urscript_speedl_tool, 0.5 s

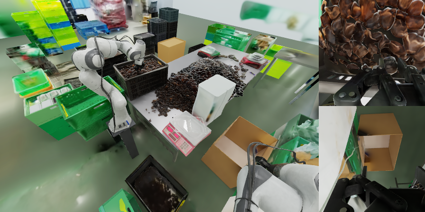R 491 595 138, 37 88 31, -60 -2 80, 87. L -222 681 1138, -20 94 28, 78 -2 63, 30. Camera 994, 0 74 67, 100 0 0

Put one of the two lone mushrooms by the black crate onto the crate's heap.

speedl(in_tool([0.000, 0.000, 0.000, 0.00, 0.00, 0.00]), a=5) # right
rq_move(1) # right
speedl(in_tool([-0.017, 0.000, 0.041, 0.01, -0.01, 0.00]), a=5) # left
rq_move(166) # left
